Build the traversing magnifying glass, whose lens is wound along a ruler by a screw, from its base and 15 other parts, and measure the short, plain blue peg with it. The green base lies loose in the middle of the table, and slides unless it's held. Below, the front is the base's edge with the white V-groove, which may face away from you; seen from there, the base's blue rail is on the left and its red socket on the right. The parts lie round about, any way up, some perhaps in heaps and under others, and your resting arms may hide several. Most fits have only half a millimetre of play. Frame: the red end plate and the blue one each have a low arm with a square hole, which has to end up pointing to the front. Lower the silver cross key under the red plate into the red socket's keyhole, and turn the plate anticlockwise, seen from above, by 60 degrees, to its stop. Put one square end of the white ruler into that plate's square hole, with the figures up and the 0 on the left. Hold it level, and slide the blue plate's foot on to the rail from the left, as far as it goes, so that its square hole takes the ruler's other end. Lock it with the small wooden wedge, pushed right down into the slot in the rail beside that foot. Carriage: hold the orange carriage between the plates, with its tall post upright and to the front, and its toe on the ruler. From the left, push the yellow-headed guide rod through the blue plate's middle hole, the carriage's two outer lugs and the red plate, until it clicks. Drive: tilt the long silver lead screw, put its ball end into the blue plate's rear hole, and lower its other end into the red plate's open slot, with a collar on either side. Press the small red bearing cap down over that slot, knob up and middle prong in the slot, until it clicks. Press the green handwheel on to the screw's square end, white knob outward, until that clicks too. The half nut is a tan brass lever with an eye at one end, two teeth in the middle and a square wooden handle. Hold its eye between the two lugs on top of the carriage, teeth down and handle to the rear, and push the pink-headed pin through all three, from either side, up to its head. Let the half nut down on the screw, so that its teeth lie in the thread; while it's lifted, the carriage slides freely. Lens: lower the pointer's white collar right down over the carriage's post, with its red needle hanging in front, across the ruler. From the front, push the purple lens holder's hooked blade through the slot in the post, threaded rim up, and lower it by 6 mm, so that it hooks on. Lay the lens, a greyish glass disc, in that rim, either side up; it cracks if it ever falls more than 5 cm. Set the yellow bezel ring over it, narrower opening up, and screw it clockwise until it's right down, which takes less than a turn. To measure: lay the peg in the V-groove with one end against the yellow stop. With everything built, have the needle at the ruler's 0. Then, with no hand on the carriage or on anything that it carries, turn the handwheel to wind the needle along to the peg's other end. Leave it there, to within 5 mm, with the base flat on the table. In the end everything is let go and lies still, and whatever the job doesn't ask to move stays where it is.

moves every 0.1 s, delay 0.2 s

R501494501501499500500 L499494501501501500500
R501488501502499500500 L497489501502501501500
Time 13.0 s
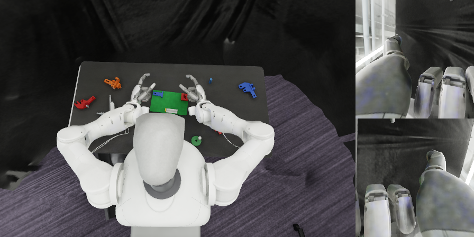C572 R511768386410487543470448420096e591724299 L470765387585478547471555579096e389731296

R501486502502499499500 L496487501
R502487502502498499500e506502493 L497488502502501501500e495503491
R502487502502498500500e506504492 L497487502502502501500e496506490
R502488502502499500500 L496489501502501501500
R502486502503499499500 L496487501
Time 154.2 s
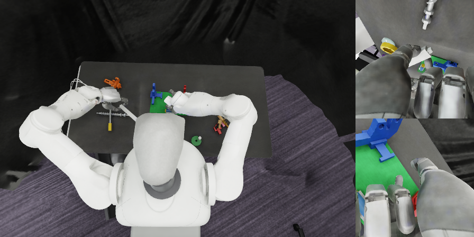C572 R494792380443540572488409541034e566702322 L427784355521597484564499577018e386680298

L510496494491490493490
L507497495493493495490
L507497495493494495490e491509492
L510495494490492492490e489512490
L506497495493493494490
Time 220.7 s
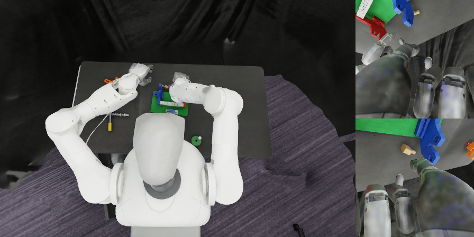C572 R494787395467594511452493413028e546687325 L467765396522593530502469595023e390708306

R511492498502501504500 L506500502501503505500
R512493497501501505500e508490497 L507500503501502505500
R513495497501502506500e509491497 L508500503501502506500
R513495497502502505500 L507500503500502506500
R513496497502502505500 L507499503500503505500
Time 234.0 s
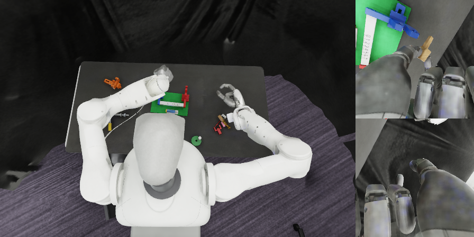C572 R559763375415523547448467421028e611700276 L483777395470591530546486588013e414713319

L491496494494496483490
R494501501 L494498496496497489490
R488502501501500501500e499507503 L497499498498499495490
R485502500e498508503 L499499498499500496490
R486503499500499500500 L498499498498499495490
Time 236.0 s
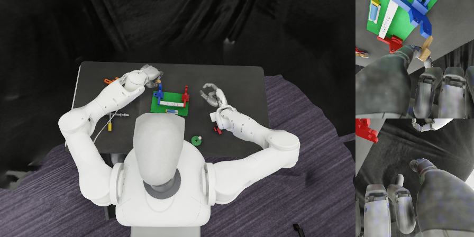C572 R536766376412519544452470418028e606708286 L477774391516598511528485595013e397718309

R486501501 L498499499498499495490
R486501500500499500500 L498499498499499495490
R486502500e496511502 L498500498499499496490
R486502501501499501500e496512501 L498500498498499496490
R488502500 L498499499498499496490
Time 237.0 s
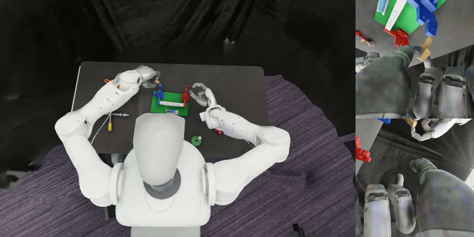C572 R522768377411516542455471416028e601715292 L475772389531595505523487597013e394720306

R485502501e494512502 L498499498498499495490
R485502500e495512501 L498499498498499495490
R488502500501499500500 L498500499499499496490
R488501500 L498501499499499496490
R486501500 L498501498498499496490
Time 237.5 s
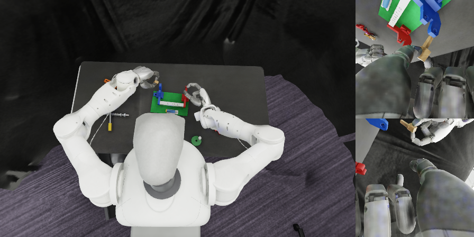C572 R514769377410515541456472415028e598719294 L474772389538592503520489597013e392721304

R485501500500499501500 L498501498498499496490
R486502500 L498501499498499495490
R486502500501499501500 L498501499498499495490
R486501500e493511501 L498501499499499496490
R485501500501499500500e493511501 L498502498499499496490
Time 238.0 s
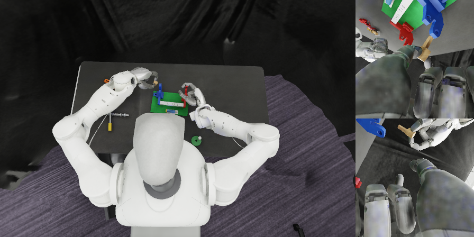C572 R507770378409514540458473413028e595722297 L473772388546589501517490598013e391722303

R487502500 L498502498498499496490
R487501501 L498505499498499496490
R487501501501499501500 L498507499499499495490
R486501500 L498509498498499495490
R485502500 L498509498498499496490e500501499
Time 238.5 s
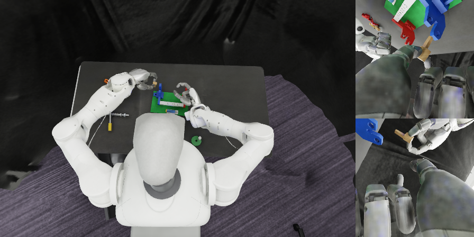C572 R500770378409513539459474413028e591726299 L472774387552585499515492599013e390723301

R485502500501499500500 L499509499499499496490
R486501500e492510501 L498509499499499496490
R486501500501499501500e492511500 L498509498498499495490
R487502500 L499508499498499496490
R488501500 L500509499498499497490
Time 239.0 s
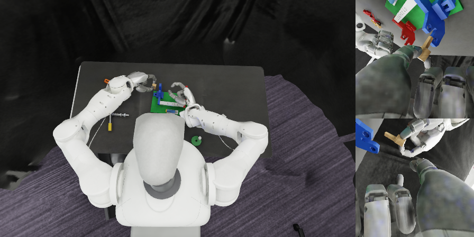C572 R493771379408512537461475412028e586729301 L471779387559581498513494599013e390725300

R490501500 L500509498499499496490
R490501500501499500500 L499509498499500497490
R491501500 L499509499499500498490
R492500500 L500508499499499497490
R493500500 L500507499
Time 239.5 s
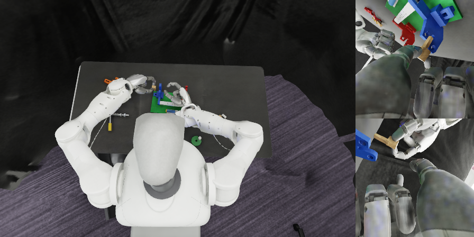C572 R487772379408511537462476411028e582732303 L470783386564577497511495599013e391728300

R493501500e496508497 L500506500499500498490
R494501500501499500500e496508497 L500505499
R495501500 L500505499499500498490
R495500500 L500504500
R495500500 L500504500500499498490
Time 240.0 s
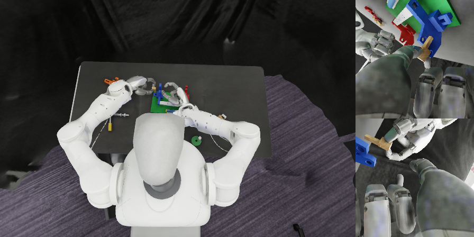C572 R484772379407511536463476410028e580734303 L470787386566575496510497599013e392730300

R496500500 L500503499
R496500500 L500503499
R497500500 L500503500499500499490
R497500500e498506496 L500504500
R496500500e498507496 L500503499
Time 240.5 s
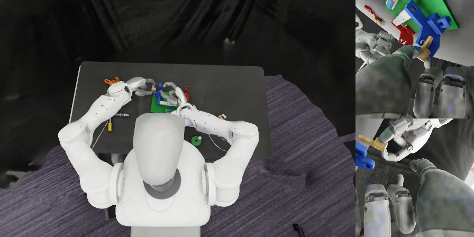C572 R482772379407511536463476410028e579735303 L470788386568573496509497600013e392731299

R496501500500499501500 L500503499500500499490
R497500500 L500503499500500498490
R497500500 L501503499
R496500500 L501503500499500499490
R496501500 L500503500
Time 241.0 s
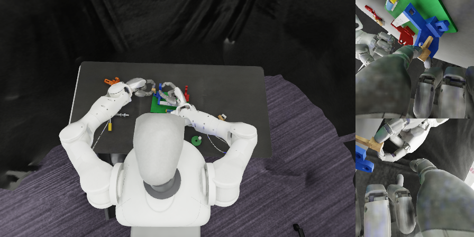C572 R480773379407510535464477410028e578737302 L469790385569572496509497600013e393732299

R497500500 L500503499499499499490
hold
Re500504497
Re500504497
hold
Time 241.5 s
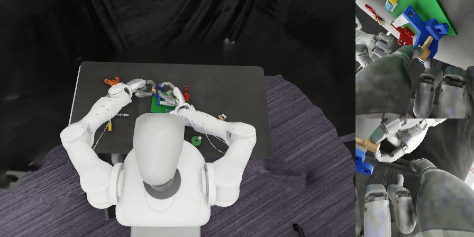C572 R479773379407510535464477410028e577737303 L470791385570571495508498600013e393733299

hold
hold
hold
hold
hold
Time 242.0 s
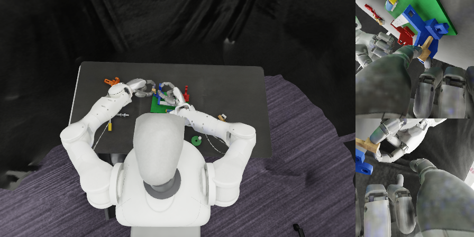C572 R479773379407510535464477410028e577738302 L470791385570571495508499600013e393733299

L500501501501500499490
L499503501503500499490
L500503500503499499490
L499503501502499499490
L499503501502499499490
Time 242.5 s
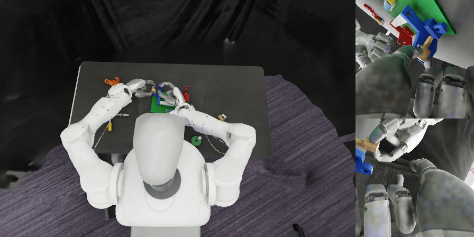C572 R479773379407510535464477410028e577738302 L469792386571570497508496600013e393733299

L500503501502499499490
L500502500
hold
hold
hold
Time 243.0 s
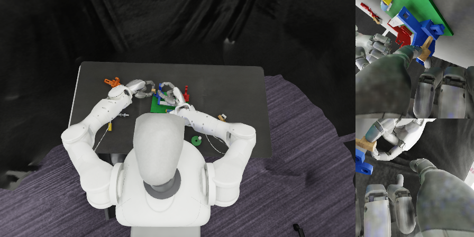C572 R479773379407510535464477410028e577738302 L469793386572569500506494600013e394734298

L500502500
L500504500
L500504500
L500503499
L501503499
L501504500
L501504500
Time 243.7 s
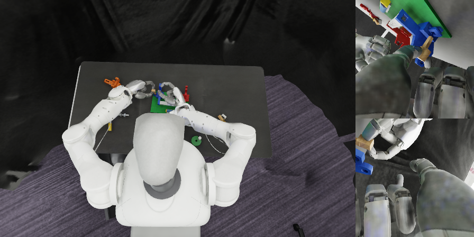C572 R479773379407510535464477410028e577738302 L469795386572569500506493600013e394735298

L500503500
L500502500
L501503500
L501503500
L501503499
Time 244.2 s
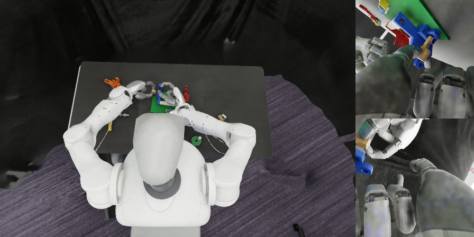C572 R479773379407510535464477410028e577738302 L469796386572569500506493600013e395736299

L500503499
L500503500
L501504500
L501503500
hold
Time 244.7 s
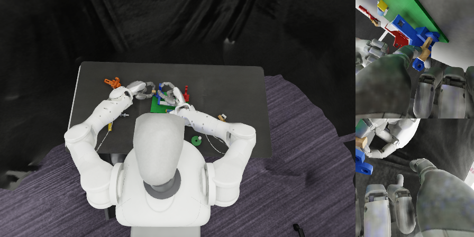C572 R479773379407510535464477410028e577738302 L469798386572569500506493600013e396736299

hold
hold
L500501499501500499490
L501502499
L501503500
L501503500
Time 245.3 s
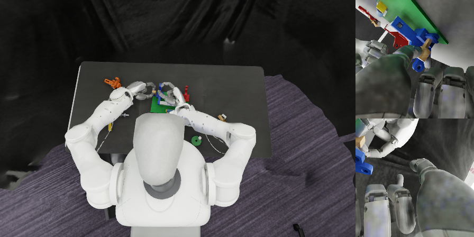C572 R479773379407510535464477410028e577738302 L469798386573569501506493600013e396737299

L500503499
L500502499
L500503500
L501504500
L501503500
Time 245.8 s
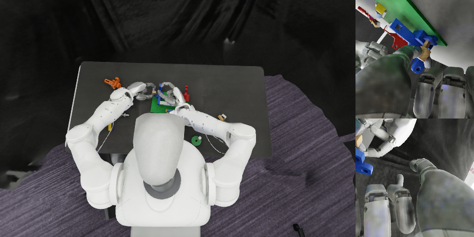C572 R479773379407510535464477410028e577738302 L470800386573569501506493600013e397737299

hold
hold
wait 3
L500501499500499501518
L500501499500499501518
L499501499500500500513
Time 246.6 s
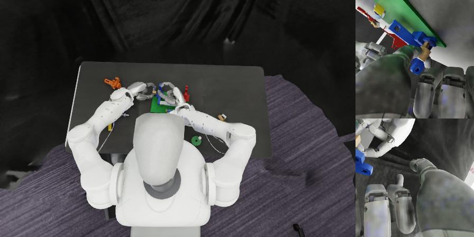C572 R479773379407510535464477410028e577738302 L470800386573569501506492600013e397738299

hold
hold
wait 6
L497495500500500500509
L494490500500500500509
L492488500500500500505
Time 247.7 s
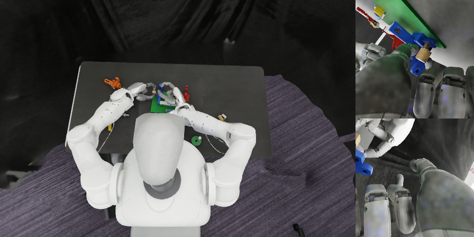C572 R479773379407510535464477410028e577738302 L470800386573569501505492600028e397737299

L493488500
L494490500
L491493502498496501500
L487496504497493502500
L486497504497493503500
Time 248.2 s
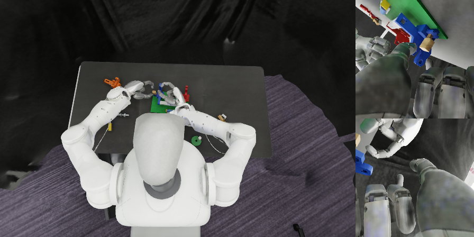C572 R479773379407510535464477410028e577738302 L466795386572569502504493600034e393735297

L487497504497493503500
L490497503498494502500
L490498503498494502500
L488497504497493502500
L487496504497492502500
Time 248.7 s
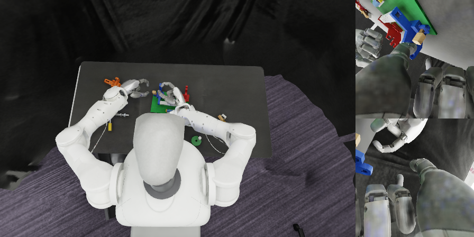C572 R479773379407510535464477410028e577738302 L460793388569572507492498600034e389733295

L487497504497492503500
L491498503497495502500
L491497503497495502500
L488497504497493502500
L487497504497492502500
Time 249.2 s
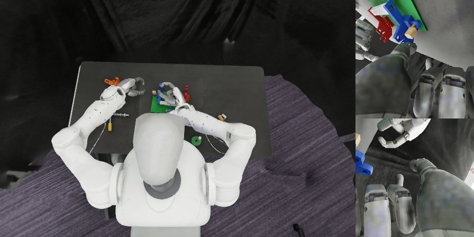C572 R479773379407510535464477410028e577738302 L454792390564576512479503598034e386731293

L487497504497492503500
L490497503498494502500
L491497503498495502500
L488497504497493502500
L487496505497492502500
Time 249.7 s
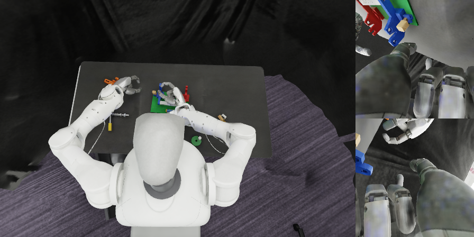C572 R479773379407510535464477410028e577738302 L448791393559579516466506594034e384729292

L487497504497492503500
L491497503498495502500
L491497503497495502500
L488497504497493503500
L487496505497492502500
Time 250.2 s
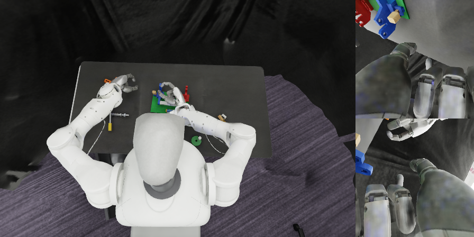C572 R479773379407510535464477410028e577738302 L441789395553583519454509588034e384728292

L487497504497492502500
L491498503498495502500e499491504
L491497503498495502500e499490505
L488496505497493503500
L487497505497492503500
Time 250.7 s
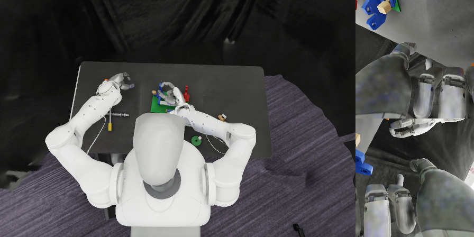C572 R479773379407510535464477410028e577738302 L435788397547586521443511581034e383725294

L488497504497492502500
L491497503498494501500
L491498503498495502500
L488499505497493503500
L486498506497492503500
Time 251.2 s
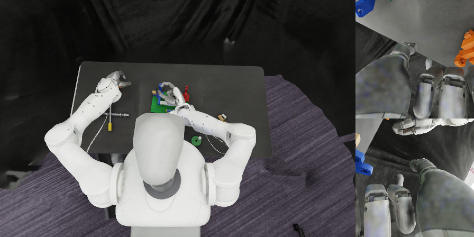C572 R479773379407510535464477410028e577738302 L429787399540589522432513572034e384721296

L487498506497492503500
L492498504498495502500
L492499504498496502500
L490502503498494502500
L491502504498494502500
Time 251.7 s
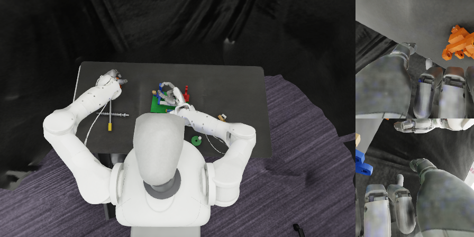C572 R479773379407510535464477410028e577738302 L423787402533592522423513562034e388705304

L492502504498495502500
L493501504498496502500
L494501503498496502500
L496501502499497501500
L496500502500498501500
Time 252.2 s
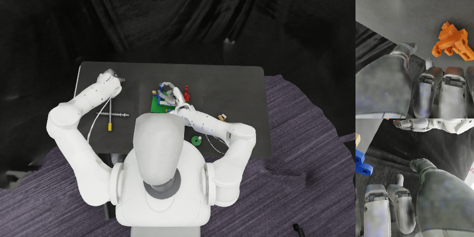C572 R479773379407510535464477410028e577738302 L418788404528594521416513553034e393700309

L495501502499497501500e510491507
L495501503499497501500e512490508
L496500503499498501500
L497501502499498501500
L497501501499498501500
